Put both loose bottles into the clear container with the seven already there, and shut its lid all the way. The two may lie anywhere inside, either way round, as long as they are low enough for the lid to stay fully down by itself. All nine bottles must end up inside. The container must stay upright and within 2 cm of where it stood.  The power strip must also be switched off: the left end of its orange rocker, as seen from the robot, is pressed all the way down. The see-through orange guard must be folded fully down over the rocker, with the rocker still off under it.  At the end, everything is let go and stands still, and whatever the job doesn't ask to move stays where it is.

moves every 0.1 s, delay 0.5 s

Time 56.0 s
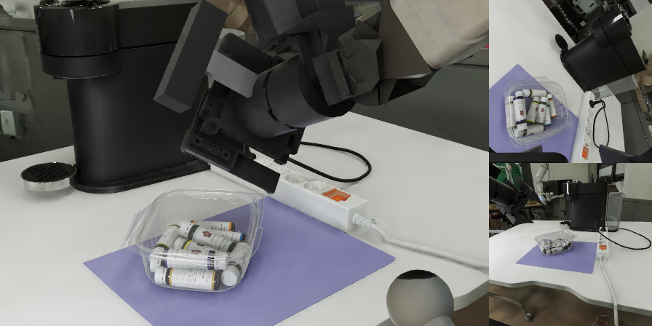C522 R505554405453543577532427560074

done
